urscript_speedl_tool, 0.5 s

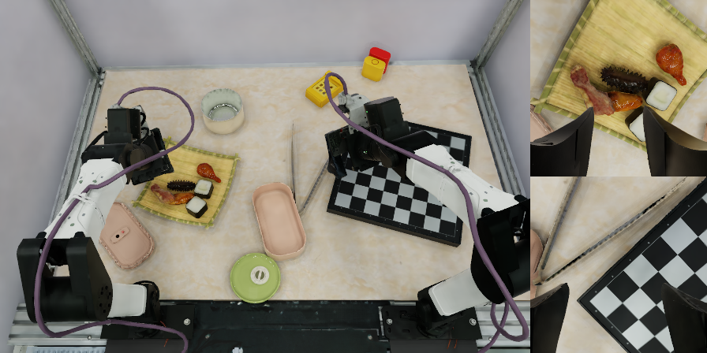R 162 834 503, -38 75 54, 88 11 47, 86. L -276 836 484, 4 84 55, 95 -20 25, 46. Camera 960, -3 88 48, 100 4 0

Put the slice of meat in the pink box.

speedl(in_tool([0.000, 0.000, 0.000, 0.00, 0.00, 0.00]), a=5) # right
rq_move(0) # right
speedl(in_tool([-0.043, -0.043, 0.052, 0.60, -0.42, -0.73]), a=5) # left
rq_move(120) # left
